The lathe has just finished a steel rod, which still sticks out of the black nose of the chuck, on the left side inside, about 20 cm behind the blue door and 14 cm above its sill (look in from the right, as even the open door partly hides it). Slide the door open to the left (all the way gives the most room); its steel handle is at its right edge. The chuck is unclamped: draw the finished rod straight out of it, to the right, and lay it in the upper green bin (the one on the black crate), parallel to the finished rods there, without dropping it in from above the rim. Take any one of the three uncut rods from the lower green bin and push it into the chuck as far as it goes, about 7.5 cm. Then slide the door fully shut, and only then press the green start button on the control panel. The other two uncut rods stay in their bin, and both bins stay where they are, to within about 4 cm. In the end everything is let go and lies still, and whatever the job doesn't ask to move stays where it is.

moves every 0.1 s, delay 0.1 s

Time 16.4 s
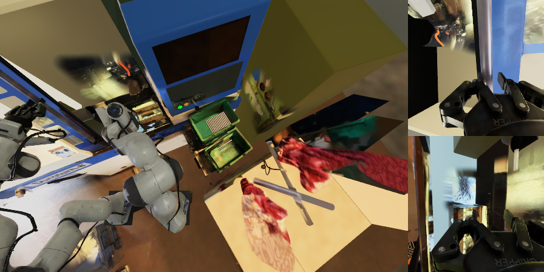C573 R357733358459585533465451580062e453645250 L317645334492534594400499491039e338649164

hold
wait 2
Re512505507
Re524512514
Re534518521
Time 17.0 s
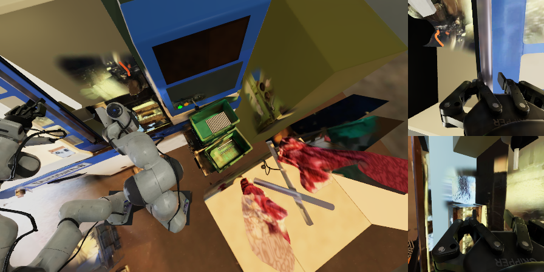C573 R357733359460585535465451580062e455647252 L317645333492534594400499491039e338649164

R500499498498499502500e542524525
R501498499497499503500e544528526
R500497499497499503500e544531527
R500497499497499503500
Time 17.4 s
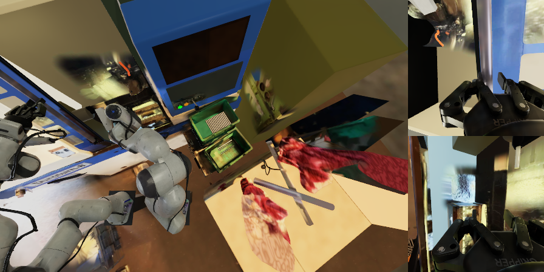C573 R357734359461585535465451580062e464652258 L317645333492534594400499491039e338649164

R499496497498499502500
R499496496
R500496495
R501495494
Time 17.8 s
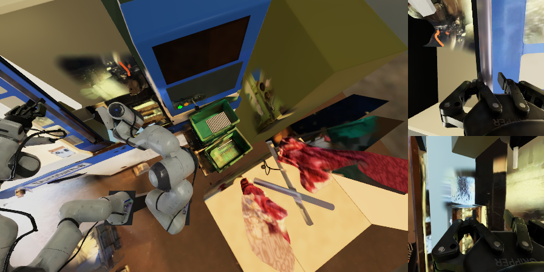C573 R357734360458584534466451580062e469657262 L317645333492534594400499491039e338649164

R501495494
R502496495
R503497495
R503497495
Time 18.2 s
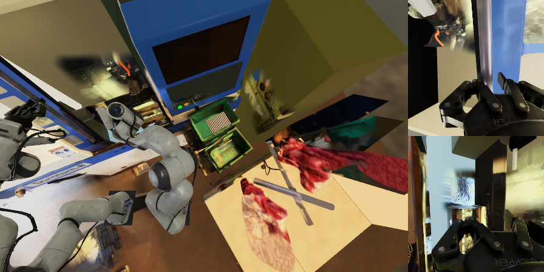C573 R356734360457584534466451580062e469657262 L317645333492534594400499491039e338649164

R503497495
R503497495
R503497495
R503497496
R503498497
R503500498
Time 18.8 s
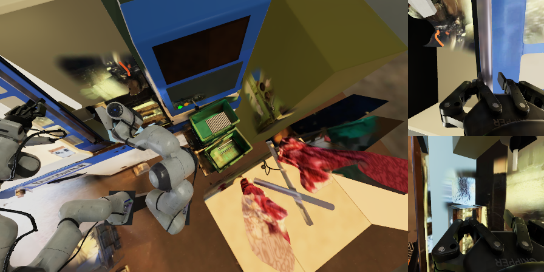C573 R356733359458584533466451580062e470657262 L317645333492534594400499491039e338649164

R502501499
R502502498
R501501498
R501501498
R501501498
R501502498
R501502498
R501502498
R501502498
R497502502
R492503505
R481505514502500500500
R469507524504501500500
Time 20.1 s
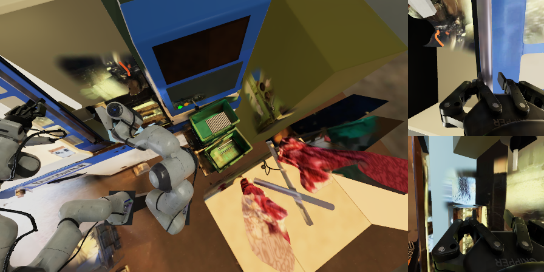C573 R356734359459585533465452580062e468657263 L317645333492534594400499491039e338649164

R469505526504501500500
R463504530505501501500
R461503533505501501500
R458505537506501502500
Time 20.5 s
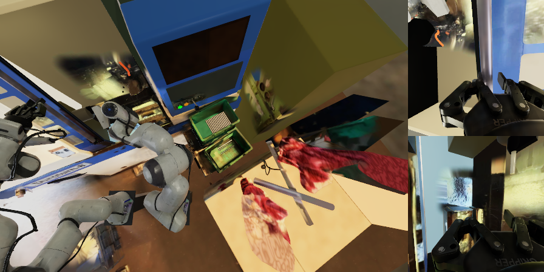C573 R348735365460584537465449578062e461659267 L317645333492534594400499491039e338649164

R466506530504500502500
R461509527503500503500
R458512526502500503500
R460513524502500503500
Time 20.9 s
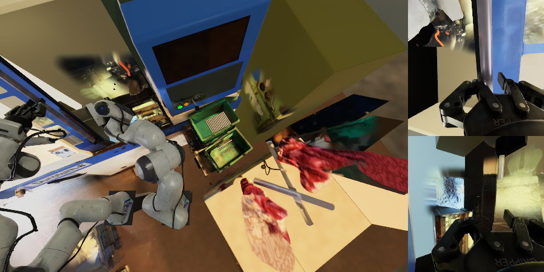C573 R339735372461582543466444576062e452662271 L317645333492534594400499491039e338649164

R455514517501499503500
R453515510
R464514507
R466514503
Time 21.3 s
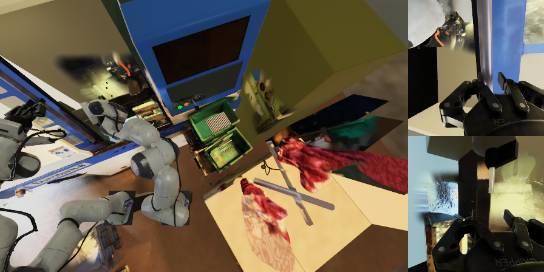C573 R329735374460580544467442575062e446665274 L317645333492534594400499491039e338649164

R470513500
R472514498
R477514499
R479515499
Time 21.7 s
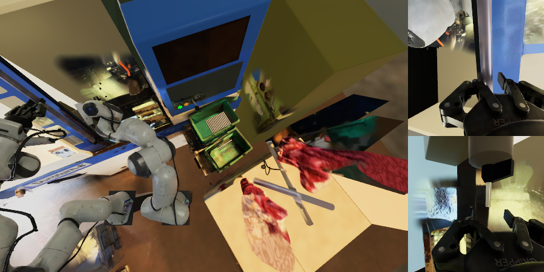C573 R322735372459580544467442575062e441667275 L317645333492534594400499491039e338649164

R481515501
R482515501
R481515500
R480515498
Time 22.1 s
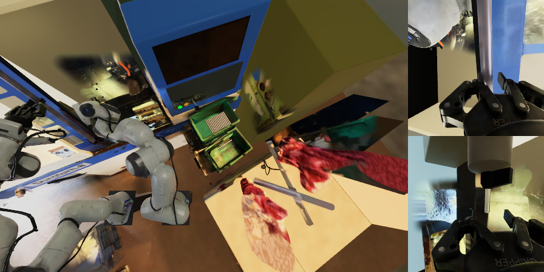C573 R319735372459580545467442574062e439667276 L317645333492534594400499491039e338649164

R482516498
R483516498
R483516498
R485515499
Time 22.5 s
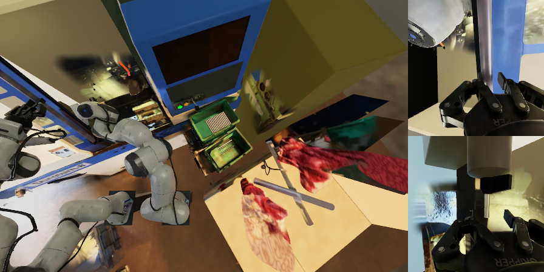C573 R316735371459580545468442575062e438668276 L317645333492534594400499491039e338649164

R487515500
R488515500
R489516501
R490516501
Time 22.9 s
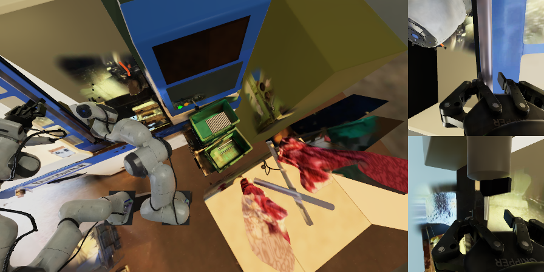C573 R316735370459580545468442575062e437669276 L317645333492534593400499491039e338649164

R490516501
R490516501
R490516501
R490516501
R491514502
R494510503
R497505503
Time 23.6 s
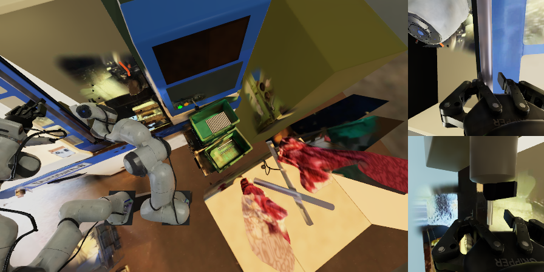C573 R313738370459580543467443575062e436670277 L317645333492535593400499491039e338649164

R500500502
R502498502
R502498501
R502498500
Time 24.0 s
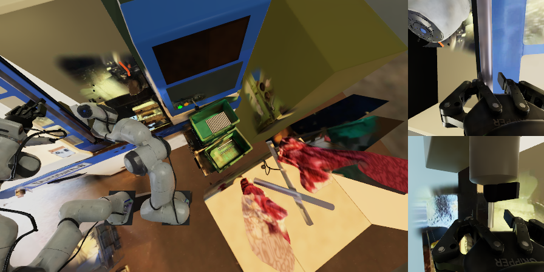C573 R313739370459580543468443576062e435672278 L317645333492535593400499491039e338649164

R502498500
R502498500
R502498500
R502499500
R502499500
R502499500
R501499500501500500478
R501499500501500500478
R501499499500501500461
R501499499500501500478
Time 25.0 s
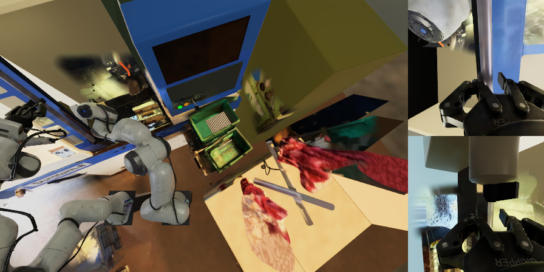C573 R313739371459580543467443575039e435672278 L317645333492535593400499491039e338649164

R501499499500501500472
R501499499500500500487
R501499499500500500479
R501499499500500500487
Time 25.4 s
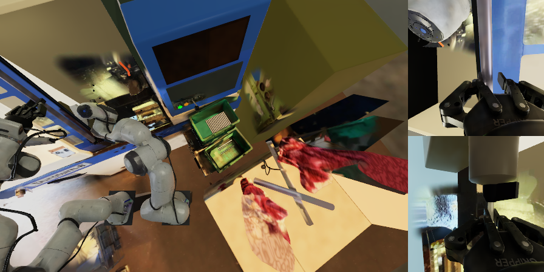C573 R313739371459580543468443576012e435672278 L317645333492535593400499491039e338649164

R502499499500500500488
R503498500500500500488
R506498500
R509497501
R514496502
R518496504
R522496505
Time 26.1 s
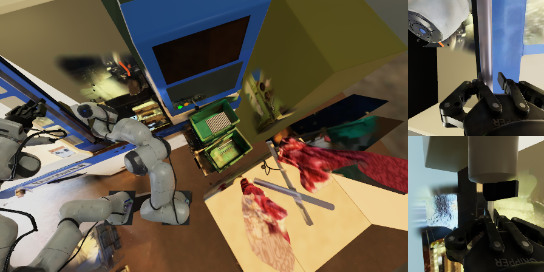C573 R314739371459580543468443576012e436671278 L317645333492534594400499491039e338649164

R526495506
R528495506
R529495506
R528494506
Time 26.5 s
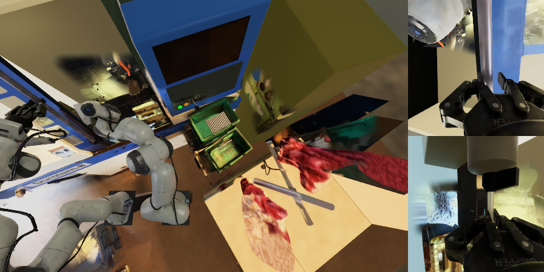C573 R319739374459581543469443576013e439671278 L317645333492534594400499491039e338649164

R527494505
R527494504
R526493503
R525493502
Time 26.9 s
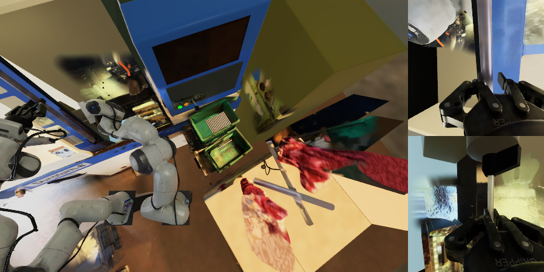C573 R325739377460581544468443576013e443671278 L317645333492534594400499491039e338649164

R524493500
R526493499
R529493497
R536497487495498502490
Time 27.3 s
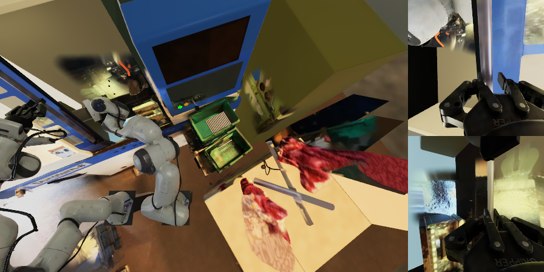C573 R332738381460580545469443576013e447671278 L317645333492534594400499491039e338649164

R542500476491498502490
R534500474492498501490
R534502466491499501490
R533504459488499501490
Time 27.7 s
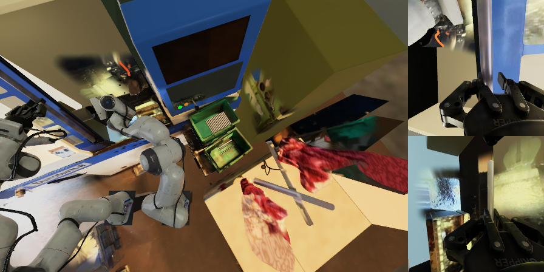C573 R342739379458582539471447580013e456669277 L317645333492534594400499491039e338649164

R535506451486499501490
R529503459489499500490
R532502460490500499490
R534502459489501499490
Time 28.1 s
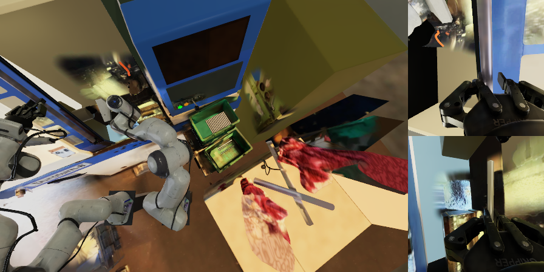C573 R350740370456585530474456586013e464667273 L317645333492534594400499491039e338649164

R538501455488501498490
R532500462491500498490
R535497464492501496490
R538495464493502495490
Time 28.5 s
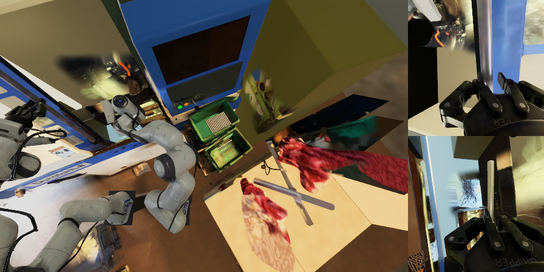C573 R358740364457588522475465590013e471665269 L317645333492534594400499491039e338649164

R542492463492503494490
R535493469494502495490
R538492470495503493490
R539492469495504493490
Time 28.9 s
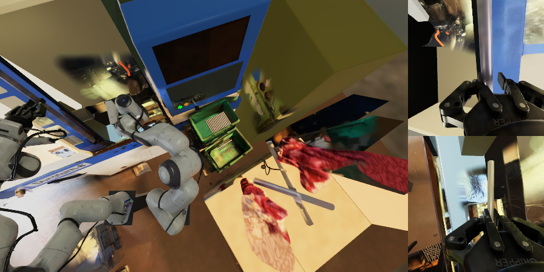C573 R369737357461590517478473594013e478661262 L317645334492534594400499491039e338649164

R543490467494505491490
R536492472495504492490
R537492472495505492490
R537493471494505492490
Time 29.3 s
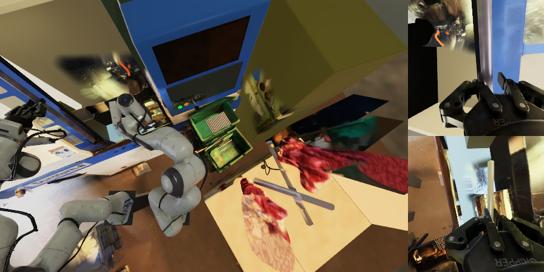C573 R380733352467593515480478596013e482657255 L317645334492534594400499491039e338649164

R541492469493506491490
R534494474494506493490
R534494474495506493490
R535495473494507493490
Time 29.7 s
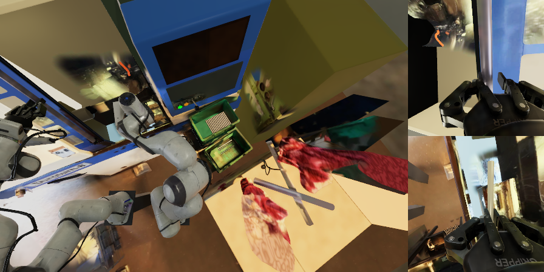C573 R391729347473596511483484597013e485655247 L317645334492534594400499491039e338649164

R539494470493507492490
R531495474494506494490
R532496474495507495490
R533498473495508497490
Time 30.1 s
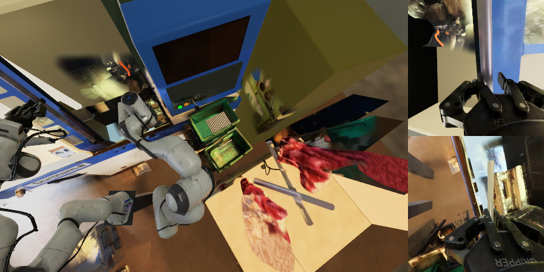C573 R402726342480598508488489599013e488653240 L317645334492534594400499491038e338649164

R537498470494509497490
R529500474495507499490
R529500473495508501490
R529500472496509503490
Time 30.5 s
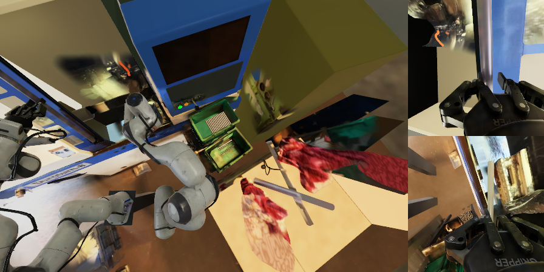C573 R413724338484598507495492600013e491652234 L317645334492534594400499491038e338649164

R532499469495510505490
R524499472496508505490
R525499471496508506490
R526499470497508507490
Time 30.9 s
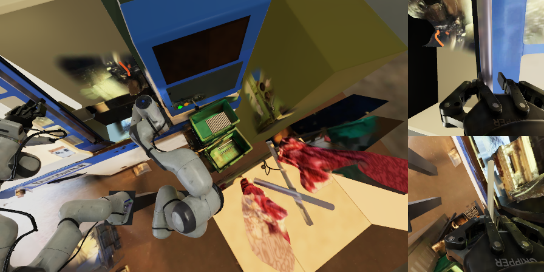C573 R425723333484599507506494600013e497653224 L317645334492534594400499491038e338649164

R531499469497509507490
R523500473498507506490
R525499472498508506490
R526499472498509505490
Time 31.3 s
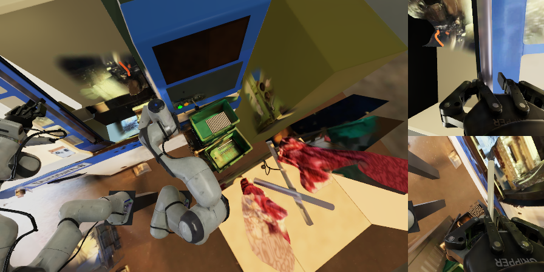C573 R435722329481598506514496599012e502656217 L317645334492534594400499491038e338649164

R530499470497510505490
R523499475498507504490
R524499475498507504490
R525499474498508505490
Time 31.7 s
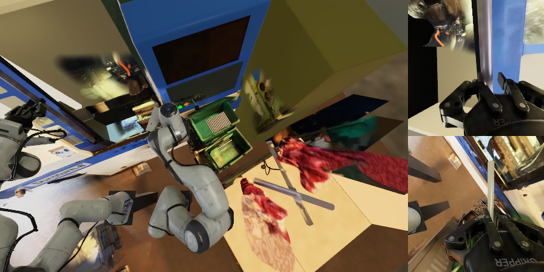C573 R447721323479597506525499597012e506661207 L317645334492534594400499491038e338649164

R530499472498509505490
R523499476499507504490
R524498475499508504490
R524498475499508504490
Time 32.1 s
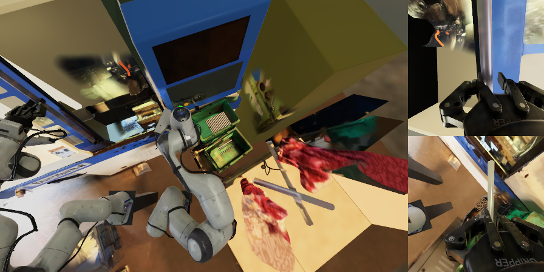C573 R459720318476597507534502594012e508664199 L317645334492534594400499491038e338649164

R529498474498509504490
R521499478499507503490
R524500482499508503490
R526500485499509503490
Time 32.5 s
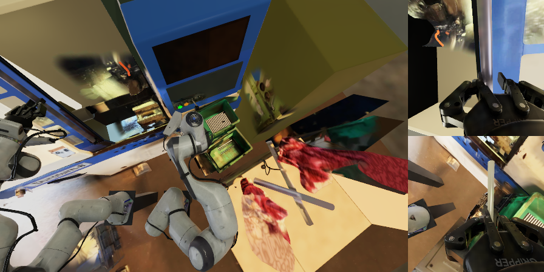C573 R468719314475596507541504591012e509667192 L317645334492534594400499491038e338649164

R532501487499510502490
R537502495498511501490
R541503503498512501490
R541504509498512500490
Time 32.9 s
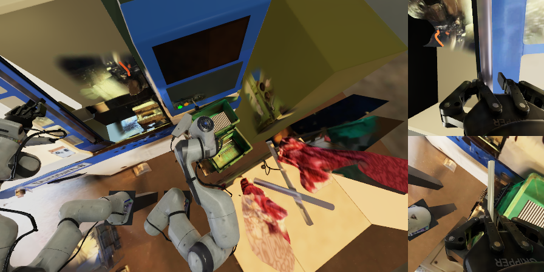C573 R481719311474596510553506585012e508669186 L317645333492534594400499491038e338649164

R528503509498508500490
R528503512498508498490
R530504516497509497490
R535505520497511496490
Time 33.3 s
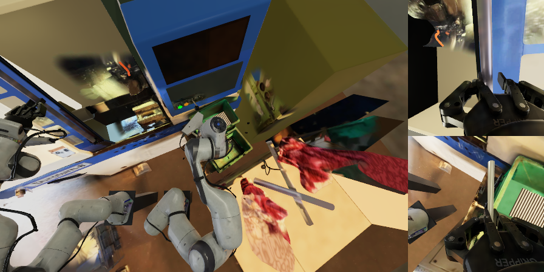C573 R491721313474596511560507580012e509670186 L317645333492534594400499491038e338649164

R529504519497509497490
R531504521497509496490
R534503522497510495490
R539504524497512495490
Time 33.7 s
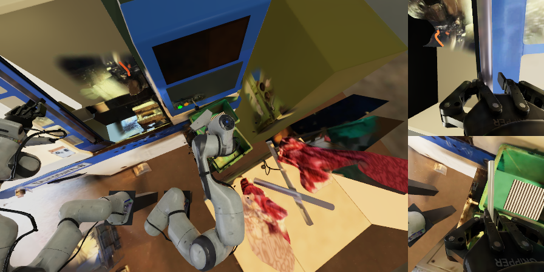C573 R502723318476596512568508572012e509668191 L317645333492534594400499491038e338649164

R532502520497509495490
R533502520497509495490
R536502521497510495490
R539503522497511495490
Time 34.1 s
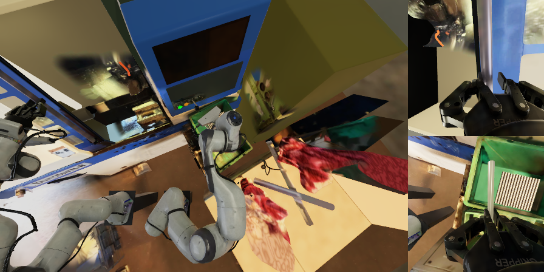C573 R513724323479597513576508565012e509666196 L317645333492534594400499491038e338649164

R533502519498509495490
R529500518498508495490
R525499515498508495490
R522499513498507496490
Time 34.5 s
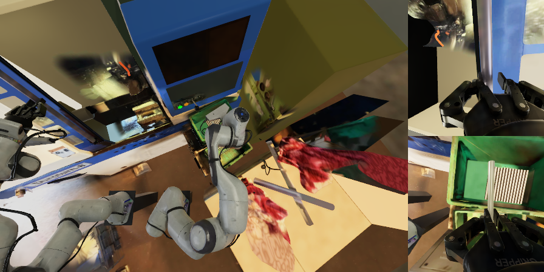C573 R523726328481597513581508558012e509665202 L317645333492534594400499491038e338649164

R520499512498506496490
R516498510499505496490
R513498509499504496490
R509497507499503496490
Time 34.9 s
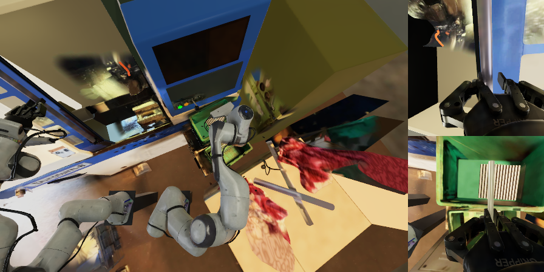C573 R528727330483598513584508553012e510665205 L317645333492534594400499491038e338649164

R508497506499502496490
R508497506499502496490
R508498506499502496490
R509498506499503497490
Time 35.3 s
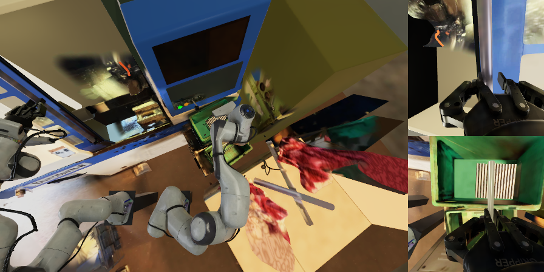C573 R531727331484598513586507551012e510665207 L317645333492534594400499491038e338649164

R506498505499502497490
R504497505499501497490
R501496504499501497490
R500496503499500497490
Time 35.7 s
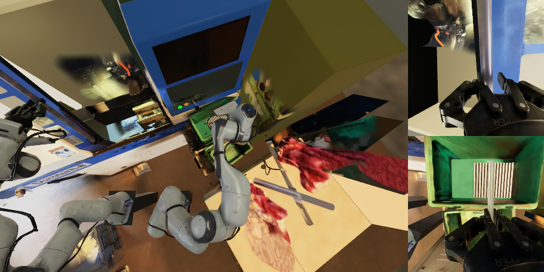C573 R532727332484598513586507550012e510665208 L317645333492534594400499491038e338649164

R500496502499500497490
R500497501499500497490
R500497501499500497490
R499497501499500497490
R499497501499500497490
R499497501499500497490
R499497501
R499497501
R499497501
R499498500
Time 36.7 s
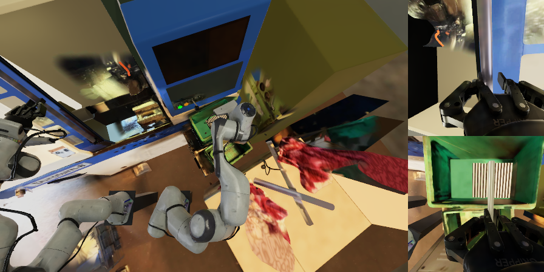C573 R532727333486598513587506550012e509663209 L317645333492534594400499491038e338649164

hold
R498501499
R497502499
R496502500501500503490
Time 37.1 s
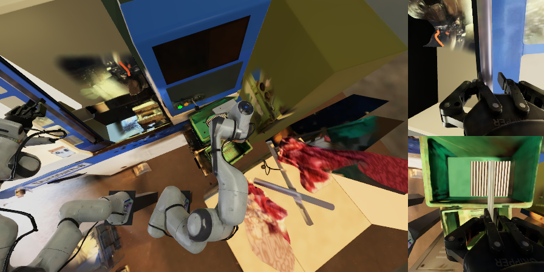C573 R533726333489599511587504549012e507662210 L317645333492534594400499491038e338649164

R496502500501500503490
R496502500501500503490
R495502500501500503490
R493504503501500503490
R490506506501501503490
R483512514500503504490
R477518521499504505490
R472526525499505505490
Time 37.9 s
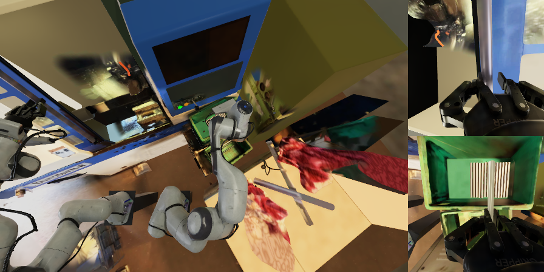C573 R531728336489599512588504547012e507662212 L317645333492534594400499491038e338649164

R470531526499506505490
R477525519499505505490
R480530511499504505490
R482536505500503504490e500500505
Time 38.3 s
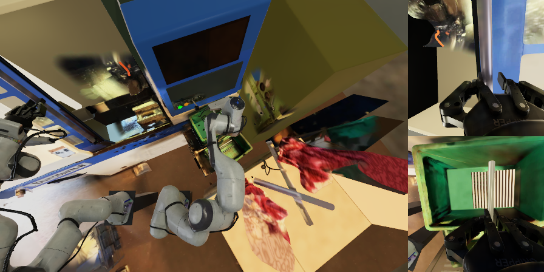C573 R524736343487599511590507543012e508663218 L317645333492534594400499491038e338649164

R485530501501502504490e498498501
R482536495500501504490
R480540490498501503490
R481533490498500503490
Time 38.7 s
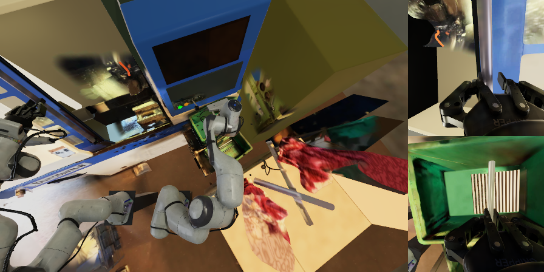C573 R523744344487598511591507542012e508664220 L317645333492534594400499491038e338649164

R477535489496498502490
R474537488494497500490e491492510
R469539486490494498490e487489518
R465540484487493496490
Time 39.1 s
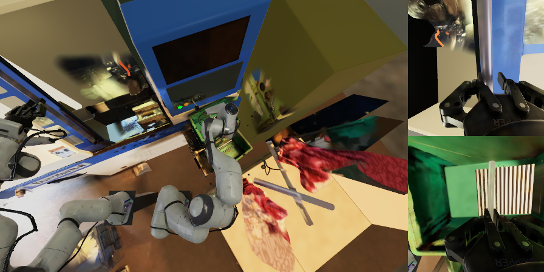C573 R519754342486599507590510542012e508663221 L317645333492534594400499491038e338649164

R464536483488493496490
R466533483489493497490
R473530483492495499490
R480529483494497500490e491494509
